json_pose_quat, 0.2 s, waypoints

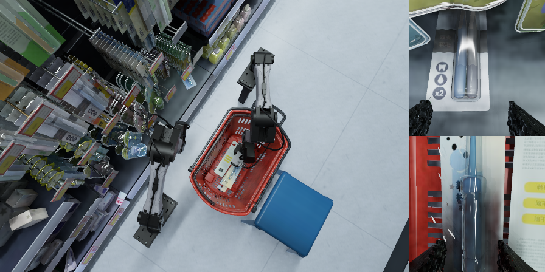R -182 -64 95, -10 33 -94, 99 3 -10, 44. L 248 71 229, 74 -3 -68, -3 -100 2, 63. Camera -89 173 1488, 11 -16 -98, -84 -55 0
{"right": {"position": [-0.182, -0.064, 0.095], "rotation": [0.156, -0.691, -0.701, -0.083], "gripper": 0.044}, "left": {"position": [0.248, 0.071, 0.229], "rotation": [0.016, 0.915, -0.007, 0.403], "gripper": 0.063}}

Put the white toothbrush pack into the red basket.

{"right": {"position": [-0.184, -0.061, 0.095], "rotation": [0.159, -0.695, -0.695, -0.090]}, "left": {"position": [0.250, 0.082, 0.230], "rotation": [-0.012, 0.910, -0.008, 0.415], "gripper": 0.062}}
